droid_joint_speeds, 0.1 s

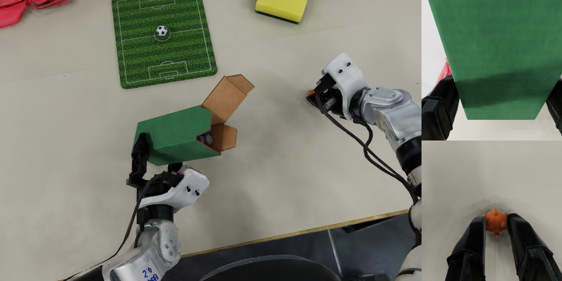R joints -59 -59 50 42 56 24 35, 396 -239 12, 61 36 -70, 50 -86 -1, 21. L joints -39 46 -59 -32 -19 52 49, 327 70 68, 97 -15 -17, -23 -57 -79, 64. Camera 103 28 672, 34 -7 -94, -20 -98 0

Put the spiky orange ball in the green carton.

[-0.02, 0.02, 0.00, 0.04, -0.03, -0.05, 0.05, 1.00, 0.00, 0.00, 0.00, 0.00, 0.00, 0.00, 0.00, 0.72]
